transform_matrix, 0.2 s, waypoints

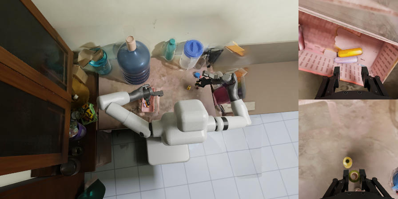R 396 -249 154, 24 65 -72, 94 -35 1, 18. L 274 199 94, 0 0 -100, -98 -21 0, 37. Camera -104 215 1419, 29 -3 -96, -8 -100 0
right matrix: 0.246 0.938 0.243 0.396 0.681 -0.345 0.646 -0.249 0.690 0.007 -0.724 0.154; gripper: 0.018
left matrix: 0.213 -0.977 0.001 0.274 -0.977 -0.213 0.001 0.199 -0.001 -0.001 -1.000 0.094; gripper: 0.037

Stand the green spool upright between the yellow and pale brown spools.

right matrix: 0.246 0.938 0.243 0.397 0.681 -0.345 0.646 -0.249 0.690 0.007 -0.724 0.149; gripper: 0.005
left matrix: 0.221 -0.975 0.002 0.273 -0.975 -0.221 0.002 0.200 -0.001 -0.002 -1.000 0.090; gripper: 0.071
